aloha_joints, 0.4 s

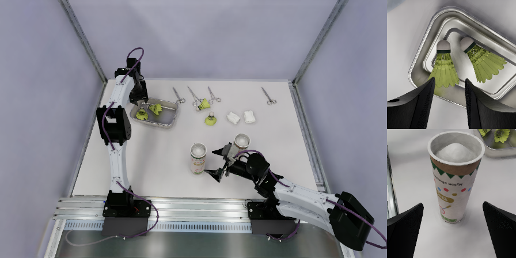R joints 48 49 10 33 -18 -4, 166 -45 150, 39 91 -12, 92 -39 3, 84. L joints -1 136 130 -63 -4 -14, 514 305 98, 34 7 -94, 23 -97 1, 40. Camera -171 16 963, 52 1 -86, 1 -100 -1
[-0.023, 2.381, 2.263, -1.099, -0.079, -0.237, 0.47, 0.840, 0.860, 0.172, 0.569, -0.311, -0.076, 1.00]

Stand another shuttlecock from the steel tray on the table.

[-0.007, 2.449, 2.301, -1.139, -0.082, -0.252, 0.47, 0.840, 0.860, 0.172, 0.569, -0.311, -0.076, 1.00]
